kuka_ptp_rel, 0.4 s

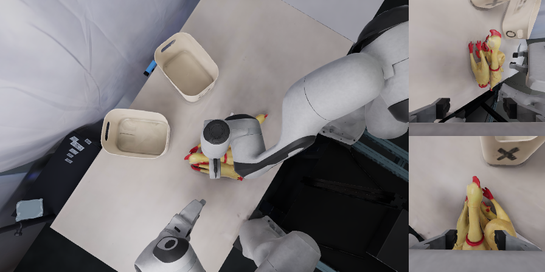R joints 28 18 21 -132 7 150 52, 339 114 158, -10 14 -98, 56 -81 -17, 55. L joints -9 -5 34 -160 -36 115 93, 270 317 171, -21 -72 -66, 15 -69 71, 78. Camera 363 153 1092, 4 -8 -100, -84 -54 1

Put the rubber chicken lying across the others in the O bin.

R: PTP_REL {A1 0.51, A2 1.22, A3 0.02, A4 1.30, A5 -0.53, A6 -0.18, A7 -0.04}
R: GRIP(55.8)
L: GRIP(78.0)
